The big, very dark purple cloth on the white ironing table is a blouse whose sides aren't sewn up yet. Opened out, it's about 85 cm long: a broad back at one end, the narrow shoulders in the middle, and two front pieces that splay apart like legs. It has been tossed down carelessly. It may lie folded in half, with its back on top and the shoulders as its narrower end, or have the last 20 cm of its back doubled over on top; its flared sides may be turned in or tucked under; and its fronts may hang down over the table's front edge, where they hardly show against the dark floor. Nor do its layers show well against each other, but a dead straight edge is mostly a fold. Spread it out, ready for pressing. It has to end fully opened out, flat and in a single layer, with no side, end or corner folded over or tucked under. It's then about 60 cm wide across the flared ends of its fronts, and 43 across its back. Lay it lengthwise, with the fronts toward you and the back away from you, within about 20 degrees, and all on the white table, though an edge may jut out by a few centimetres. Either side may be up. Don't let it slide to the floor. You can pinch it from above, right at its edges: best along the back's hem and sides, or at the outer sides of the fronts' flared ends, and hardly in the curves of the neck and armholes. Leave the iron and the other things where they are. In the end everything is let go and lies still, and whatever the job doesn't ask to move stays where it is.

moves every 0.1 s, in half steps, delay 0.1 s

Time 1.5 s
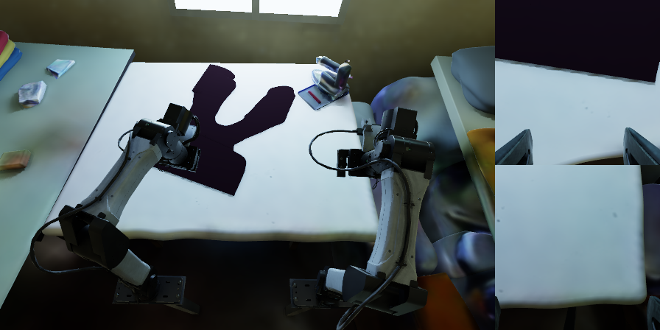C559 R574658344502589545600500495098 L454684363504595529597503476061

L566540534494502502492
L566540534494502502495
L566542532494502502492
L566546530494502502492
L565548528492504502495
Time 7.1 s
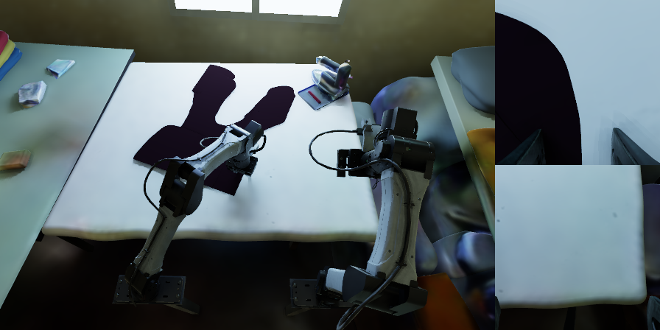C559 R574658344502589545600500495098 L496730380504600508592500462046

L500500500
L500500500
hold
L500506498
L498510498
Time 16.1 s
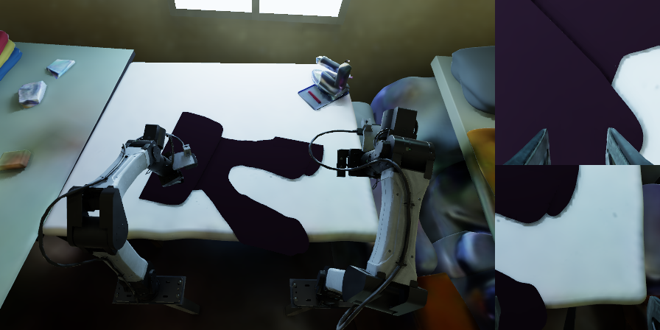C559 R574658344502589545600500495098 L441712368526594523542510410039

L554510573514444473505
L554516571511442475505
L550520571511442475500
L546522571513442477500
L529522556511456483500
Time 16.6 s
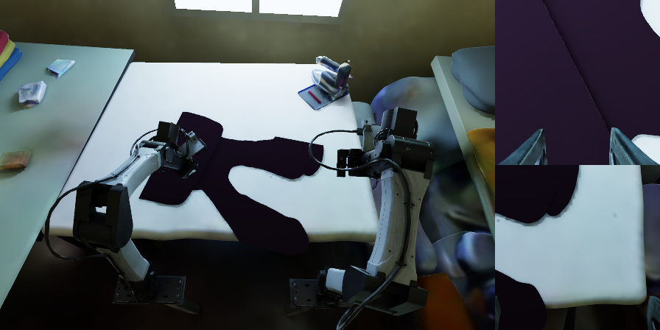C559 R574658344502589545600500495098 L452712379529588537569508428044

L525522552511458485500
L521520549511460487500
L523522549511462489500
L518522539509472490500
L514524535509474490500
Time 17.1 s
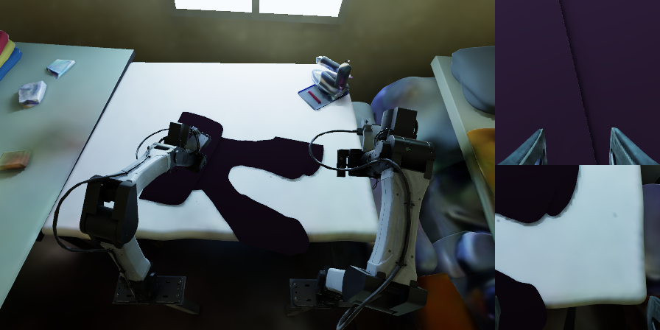C559 R574658344502589545600500495098 L457714385526585547584504446044

L510522533508476492500
L512524531510478493500
L512528527508480492500
L510530527508480492500
L510528527508480494500
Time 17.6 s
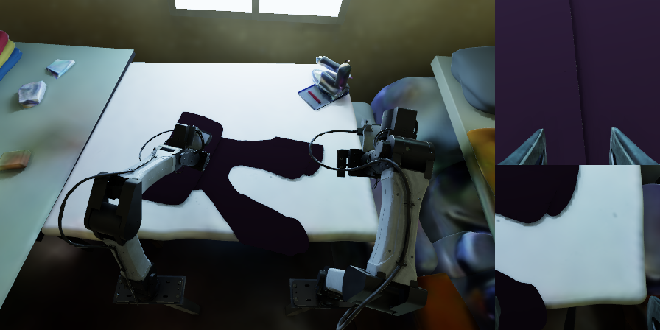C559 R574658344502589545600500495098 L459715389524583551590502456044

L511524525508484494500
L507520520508488496500
L503518516506492498500
L501518514506494498500
L503518512504496498500
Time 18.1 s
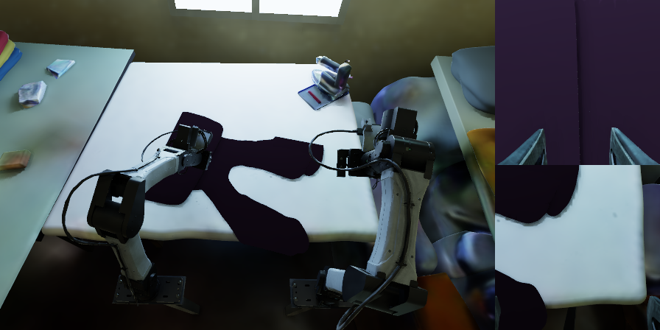C559 R574658344502589545600500495098 L460716390522581554592500462044

L503518512504496500500
L503516510
L502508508
L502498506
L502494506
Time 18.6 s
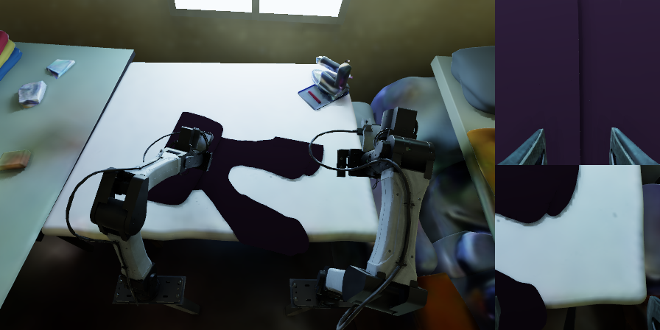C559 R574658344502589545600500495098 L460719391521581555593501463044

L500496502
hold
hold
hold
L506516496
L512534495
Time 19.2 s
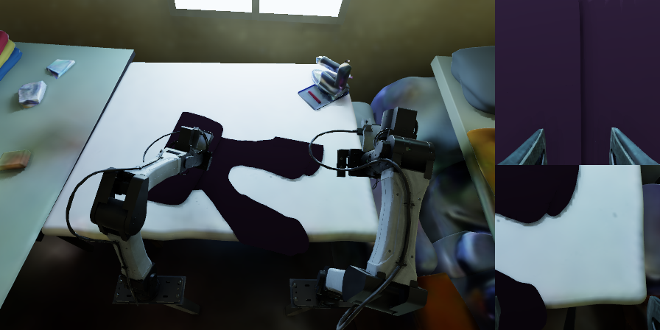C559 R574658344502589545600500495098 L460719392521580556593501464044

L512552495
L508564496
L502552500
L500534506
L502514508
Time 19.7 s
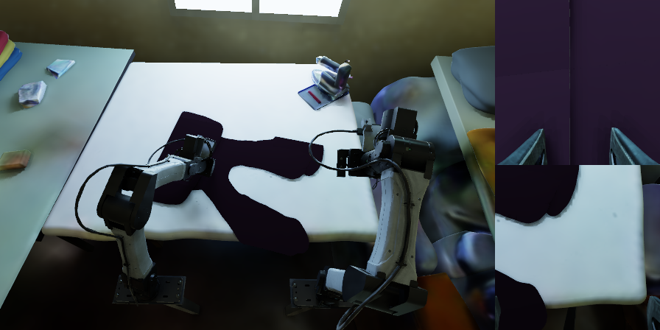C559 R574658344502589545600500495098 L462728391521581555593501463044

L500516502
L498516498498500500460
L498516494498500500460
L498516492496500500477
L497516490494500500493
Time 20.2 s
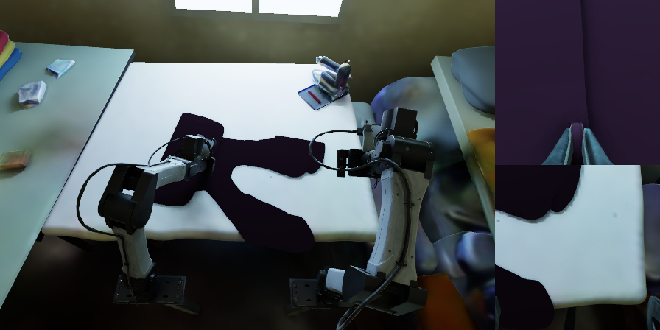C559 R574658344502589545600500495098 L462728392521578558593502464009

L497516490494500502493
L497516490494500502493
L494486492496500500493
L492454492
L492426492500500500493
L494418494
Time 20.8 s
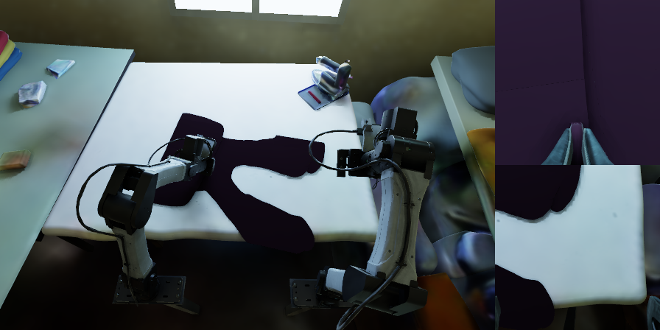C559 R574658344502589545600500495098 L462728391521580557593502464009

L496390506508500496493
L495368518514498495493
L491354522516498493493
L491368520516498493493
L487370519516498495493
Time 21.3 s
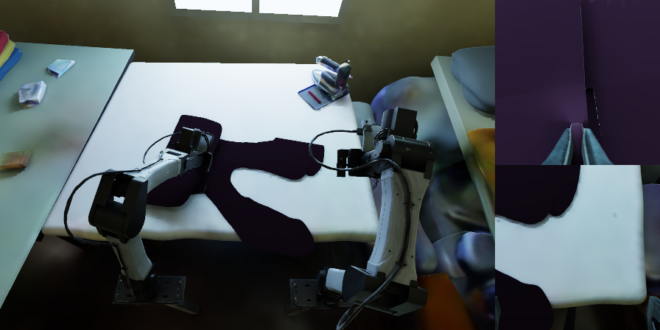C559 R574658344502589545600500495098 L461716390520581556593501464009

L483370515514498495493
L481362515514496495493
L481370515516498495493
L479366513516498495493
L477366511514498495493
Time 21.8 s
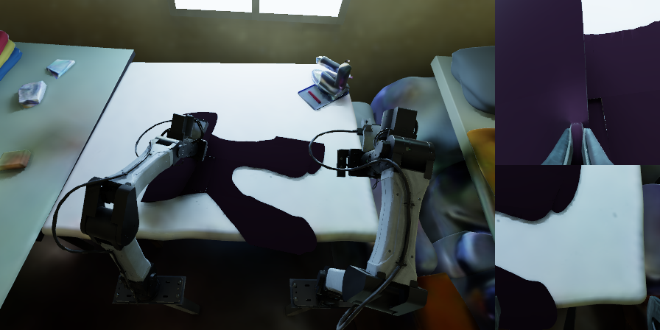C559 R574658344502589545600500495098 L458702392520579558594501467009

L475358511514498495493
L480370507516498495493
L476370503516498497493
L470370502514500497493
L464360506514498497493
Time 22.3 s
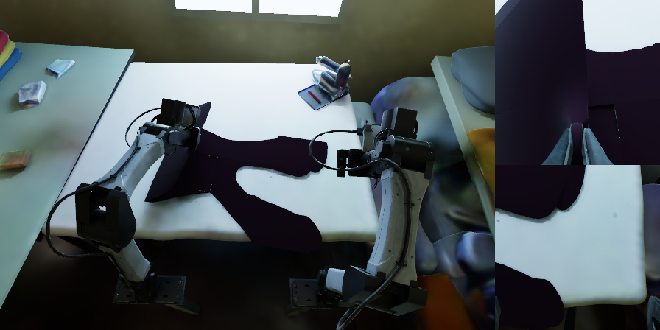C559 R574658344502589545600500495098 L454687395518578560595501470009

L468374506514500497493
L454404505512500499493
L438434506508502500493
L417446511506500500493
L435448512508502500493
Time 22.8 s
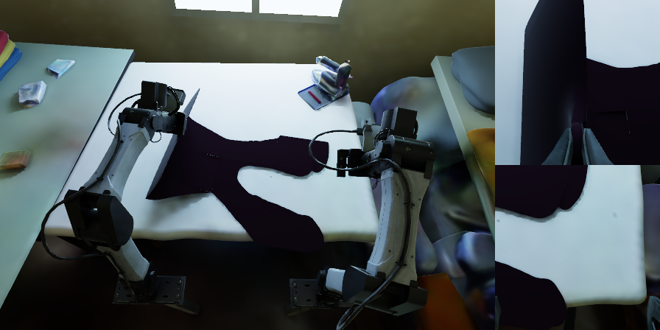C559 R574658344502589545600500495098 L444673397516576563597500475009

L441456515510504501493
L441462517510508501493
L429464522510508501493
L435462520512506501493
L435460520512506501493
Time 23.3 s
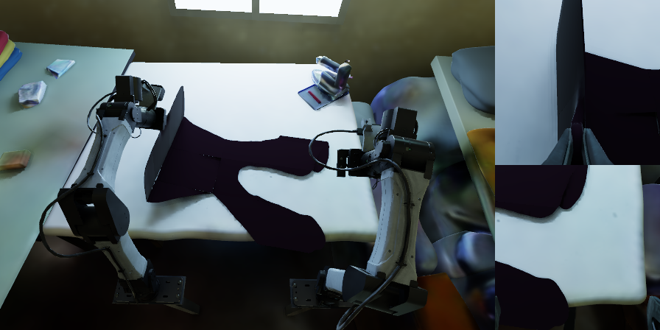C559 R574658344502589545600500495098 L428673401514577563598499478009

L439460519512508501493
L429460524512508501493
L439462519512508501493
L437464518512508503493
L439462519512510503493
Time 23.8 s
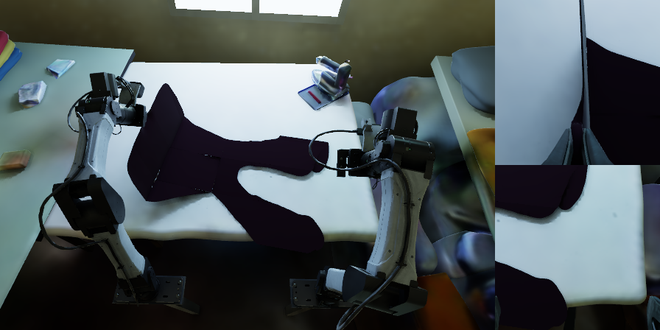C559 R574658344502589545600500495098 L413674405514577563598499481009

L431462522512510503493
L439464519512508503493
R495518520496504502488 L439474515510508503493
R490538537490508503488 L441482515508508502493
R485556557486512503494 L433488520510508503493
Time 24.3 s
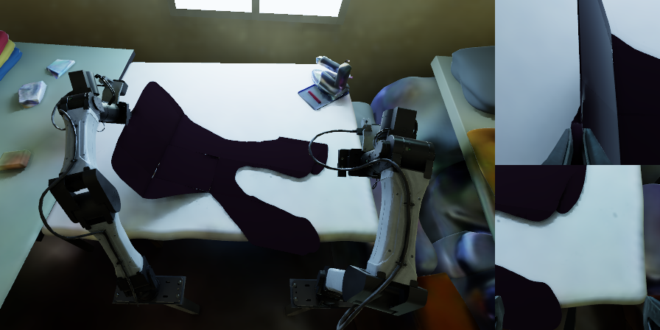C559 R573658345502589545600500495090 L399675408514576563598498481009

R489552549486512503500 L441484515510506505493
R493552550488516503488 L447498511510506505493
R493550550488518503488 L455504513510506505493
R489558557486518503494 L451514519512506505493
R491552550488514503500 L453512521512506505493
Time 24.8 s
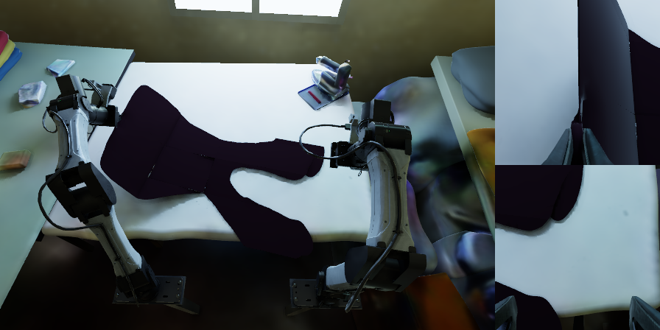C559 R570668355502593536599502489076 L387682410513578562598497482009

R491548550490514501488 L453522521512504505493
R491542550492516502488 L457530522512506505493
R487548557490516501494 L457538522512506505493
R489542551492514502500 L463528520512506505493
R491544550490516501488 L465534518510506505493
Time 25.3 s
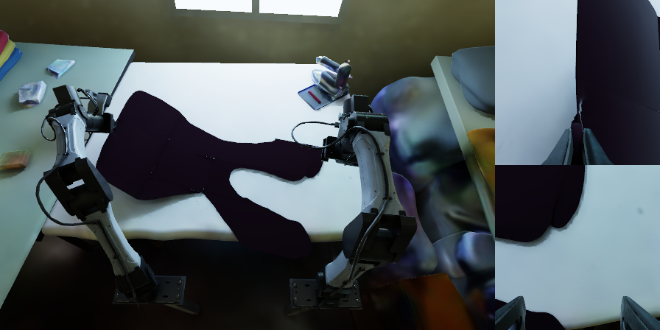C559 R568680364502597526598503482064 L378694412512578561599497484009

R491544550490516501488 L469538518510506507493
R487550557488516503493 L469548520508506506493
R487546545490514503500 L473538518508506504493
R488548541488514503488 L473542518508504504493
R488548541488514501488 L473544516508504506493
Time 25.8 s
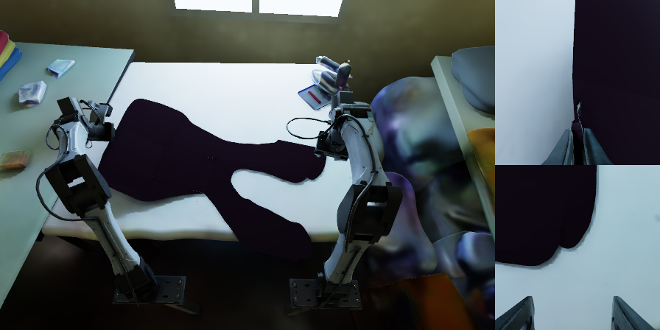C559 R566690374502598518597503474050 L373708414511580559599497485009

R485554549486516503494 L473552516508504506493
R486552535486512501500 L475540517508504506493
R486558529482514503500 L477546515508504506493
R486558529482514503500 L477546515508504508493
R486560535482514503500 L477550517508504508493
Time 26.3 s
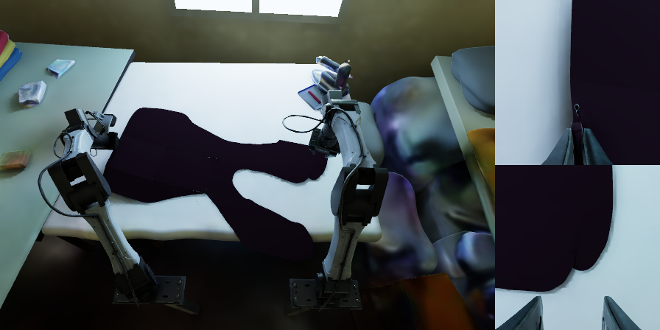C559 R564700383501599512594503467041 L370722414512581557599496485009

R485558523482512503500 L477542517508502508493
R485556509482512503500 L479516515508502508493
R486548501482510503500 L481504509506502508493
R488542501484510503500 L484504503504500506493
R488540501486508503500 L484502501
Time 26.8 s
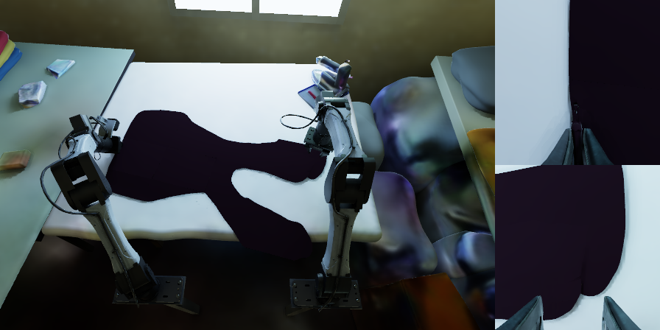C559 R563709390501600506592501460041 L369729416512580559599498484009

R488536495486506503500 L486502499
R486532493486504503500 L486502499
R486528493488504503500 L486502497
R486528493488504503500 L488500497
R488528491486504503500 L490500497
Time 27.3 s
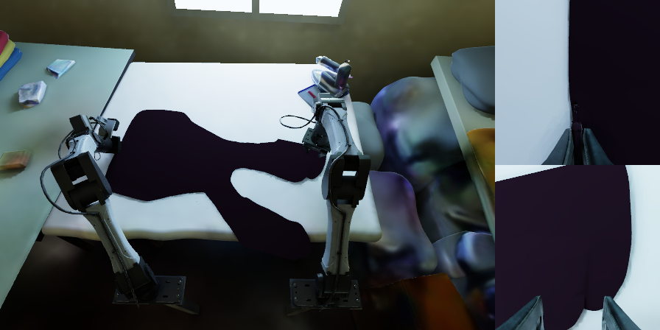C559 R563714392501600503590500457041 L369729416511579560599499484009

R488528493488504503500 L494502498
R489524489488502503500
R489518485488502503500
R489514485490502503500
R489514485490502503500
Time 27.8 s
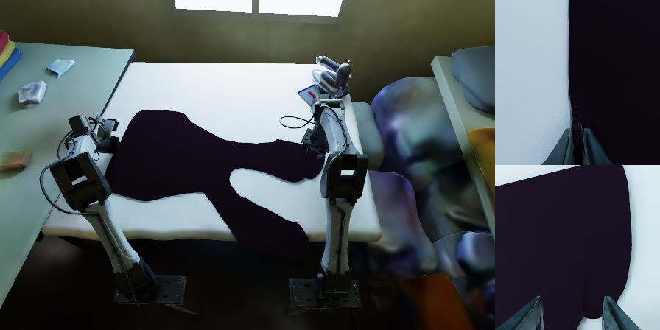C559 R563716393501600501590500456041 L368729416510579560599500484009

R489514485490500503500
R489514485490500503500
R491512487492500502500
R492508492494500502500
R496502496
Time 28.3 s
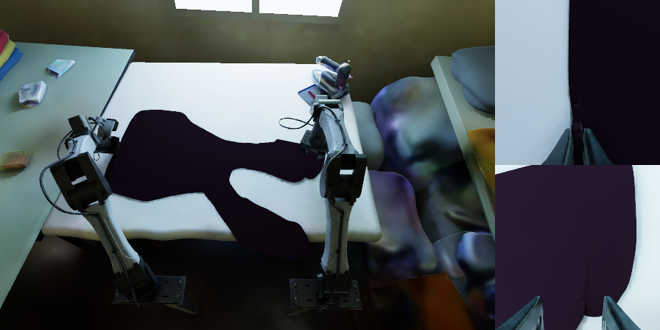C559 R562718391500600498590499456041 L368729416510579560599500484009

hold
hold
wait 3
R502504496
R505508490
R505512486
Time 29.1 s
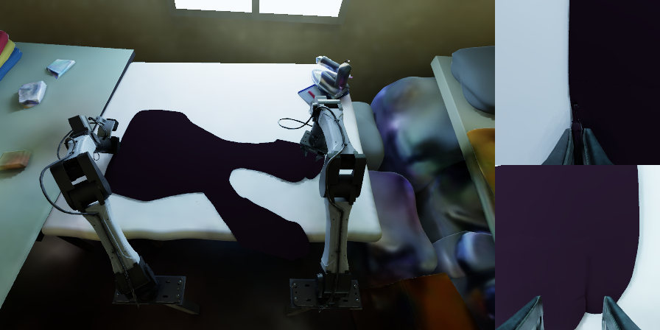C559 R561719391499600496590499456041 L368729416510579560599500484009

R507506486
R506492492508502498500
R508480496512502499500
R510472501514502499500
R510474507514502499500
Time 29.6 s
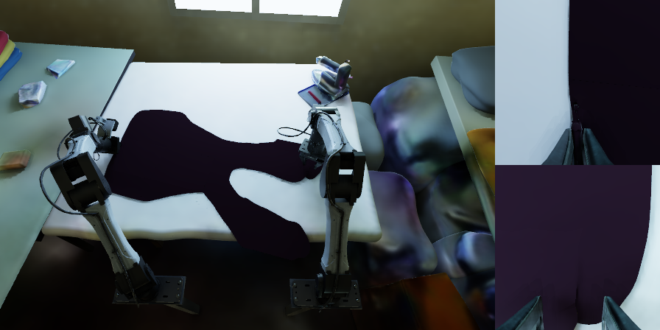C559 R561725386499600491590497456041 L368729416510579560599500484009

R508482508514502499500
R508490506512502501500
R508492506510502501500
R508484508510502499500
R506484508510500499500
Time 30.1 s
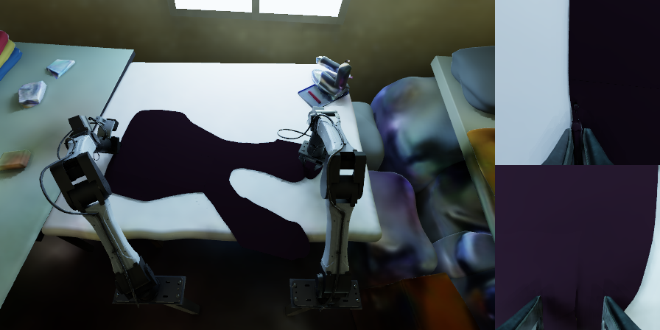C559 R561727386499600492590497455041 L368729416510579560599500484009

R508490506510502499500
R508494504508502500500
R508496504508502500500
R508490504508500498500
R506496504508500498500
